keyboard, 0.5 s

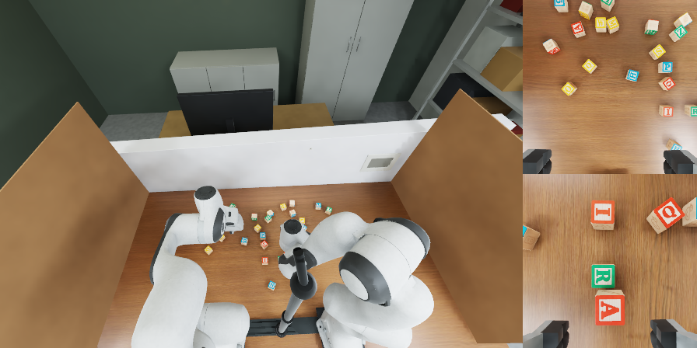R 98 1056 357, 0 100 -1, -5 1 100, 56. L -196 852 374, 0 100 -4, 100 0 3, 78. Camera 1166, -2 78 63, 100 3 0

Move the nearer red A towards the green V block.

R> f31 w1 z2
